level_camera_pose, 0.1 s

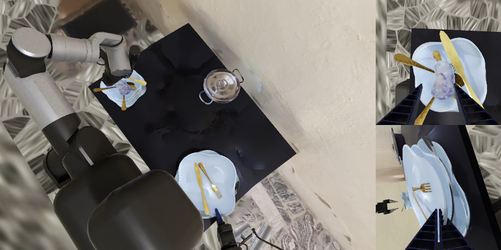R 122 1035 -107, -15 51 85, 9 86 -50, 5. L -317 954 449, -33 93 16, 71 14 68, 57. Camera 1098, 0 97 25, 100 0 0
R530759223485551585509586450005 L421739362467593516571514568057

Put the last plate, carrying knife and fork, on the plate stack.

R530760223485551585509586450000 L421739362467593516572514568056
